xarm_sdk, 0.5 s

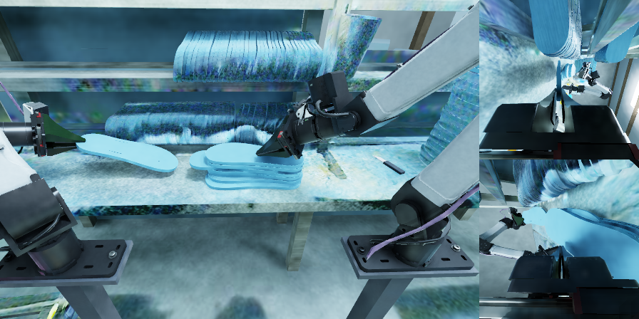R 243 -64 94, 47 72 -50, -1 -57 -82, 0. L 283 400 99, 56 -78 -28, 0 -33 94, 9. Camera -261 11 407, 83 -3 -56, -3 -100 1
right.set_servo_cartesian([242.6, -63.5, 93.9, -121.5, -15.1, -24.2])
right.set_gripper_position(0)
left.set_servo_cartesian([283.4, 399.8, 99.4, 106.4, -10.6, 32.2])
left.set_gripper_position(91)

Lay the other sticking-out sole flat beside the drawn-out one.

right.set_servo_cartesian([242.5, -63.6, 93.8, -121.5, -15.1, -24.2])
left.set_servo_cartesian([287.3, 398.4, 43.4, 108.8, -13.1, 32.2])
left.set_gripper_position(238)
